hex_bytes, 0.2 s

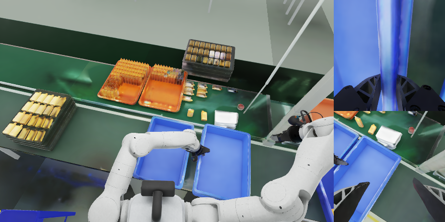R 570 829 439, -13 90 41, 95 0 31, 82. L 262 1171 466, 47 88 2, -86 45 22, 18. Camera 1285, 2 82 57, 100 -3 0

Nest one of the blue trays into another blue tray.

80080080080080080001680880E811800800800FFF
